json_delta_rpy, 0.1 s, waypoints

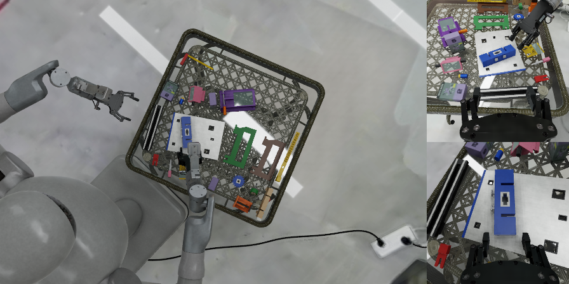R 422 -46 62, 37 61 -70, 74 -65 -17, 50. L 381 197 182, 36 -79 -50, -91 -41 -1, 69. Camera 414 -191 1491, 7 7 -99, 71 -70 0

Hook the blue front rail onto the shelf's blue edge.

{"right": {"position": {"x": 3.0, "y": 4.4, "z": -2.4}, "rotation": {"roll": -0.1, "pitch": -0.5, "yaw": -0.1}, "grip": 0.70}, "left": {"position": {"x": -0.1, "y": 0.0, "z": 0.0}, "rotation": {"roll": 0.0, "pitch": 0.0, "yaw": -0.1}}}
